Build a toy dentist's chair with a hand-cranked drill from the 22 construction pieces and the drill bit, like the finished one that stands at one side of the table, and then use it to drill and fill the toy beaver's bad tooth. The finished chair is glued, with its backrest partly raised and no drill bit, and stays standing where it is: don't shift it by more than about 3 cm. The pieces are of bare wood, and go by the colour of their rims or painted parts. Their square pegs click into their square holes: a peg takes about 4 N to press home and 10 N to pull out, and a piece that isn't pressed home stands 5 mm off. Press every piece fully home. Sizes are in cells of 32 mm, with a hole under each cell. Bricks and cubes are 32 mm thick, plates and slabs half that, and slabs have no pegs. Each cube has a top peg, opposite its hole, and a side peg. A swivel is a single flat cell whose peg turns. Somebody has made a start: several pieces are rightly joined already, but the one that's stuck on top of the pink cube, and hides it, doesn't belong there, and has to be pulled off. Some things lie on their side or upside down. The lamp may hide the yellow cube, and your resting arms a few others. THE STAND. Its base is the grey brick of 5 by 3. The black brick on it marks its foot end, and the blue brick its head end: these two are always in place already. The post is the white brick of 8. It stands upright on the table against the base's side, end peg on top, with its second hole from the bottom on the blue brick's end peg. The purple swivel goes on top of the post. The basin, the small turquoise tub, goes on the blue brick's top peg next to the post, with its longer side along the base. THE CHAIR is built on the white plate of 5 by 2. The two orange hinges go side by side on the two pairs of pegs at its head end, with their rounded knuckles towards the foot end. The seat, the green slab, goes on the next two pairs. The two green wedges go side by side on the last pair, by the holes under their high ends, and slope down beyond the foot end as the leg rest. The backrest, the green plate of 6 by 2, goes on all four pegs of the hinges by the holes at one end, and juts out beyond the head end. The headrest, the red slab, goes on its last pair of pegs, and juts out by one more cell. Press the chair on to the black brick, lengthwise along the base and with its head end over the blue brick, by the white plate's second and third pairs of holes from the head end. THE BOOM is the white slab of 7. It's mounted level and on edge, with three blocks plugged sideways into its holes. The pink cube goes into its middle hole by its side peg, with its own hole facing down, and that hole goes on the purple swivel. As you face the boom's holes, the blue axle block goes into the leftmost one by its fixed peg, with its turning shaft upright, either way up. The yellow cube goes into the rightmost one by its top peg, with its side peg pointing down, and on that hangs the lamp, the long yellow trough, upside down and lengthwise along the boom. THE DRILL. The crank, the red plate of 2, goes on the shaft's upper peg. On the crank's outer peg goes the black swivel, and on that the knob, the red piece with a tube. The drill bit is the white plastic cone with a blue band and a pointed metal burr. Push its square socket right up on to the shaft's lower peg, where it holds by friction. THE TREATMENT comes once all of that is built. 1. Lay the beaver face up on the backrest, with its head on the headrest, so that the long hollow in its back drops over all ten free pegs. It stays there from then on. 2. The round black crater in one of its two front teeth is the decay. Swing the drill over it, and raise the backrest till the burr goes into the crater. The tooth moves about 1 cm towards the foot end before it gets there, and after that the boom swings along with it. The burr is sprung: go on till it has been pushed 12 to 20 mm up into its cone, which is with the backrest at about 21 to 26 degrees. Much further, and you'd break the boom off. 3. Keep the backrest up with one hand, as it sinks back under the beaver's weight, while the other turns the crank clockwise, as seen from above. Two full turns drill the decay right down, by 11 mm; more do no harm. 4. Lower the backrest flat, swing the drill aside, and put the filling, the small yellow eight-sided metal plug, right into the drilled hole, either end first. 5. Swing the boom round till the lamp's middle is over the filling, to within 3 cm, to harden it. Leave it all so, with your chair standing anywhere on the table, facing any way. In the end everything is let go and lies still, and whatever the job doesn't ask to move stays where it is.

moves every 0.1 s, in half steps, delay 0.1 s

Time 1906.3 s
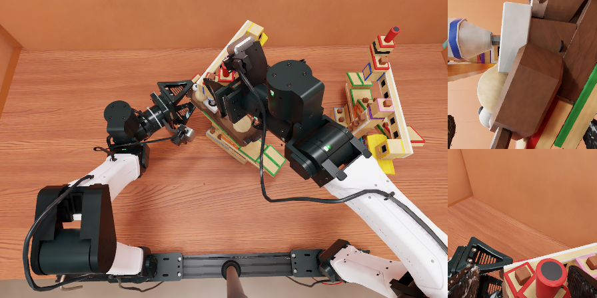C570 R498606330438528574577500564060 L481646343578501562500600498095

R503500505 L505496497
R503500505 L505496497
R503500505 L503496496
R503500505 L503498496
R503500505
R503500505
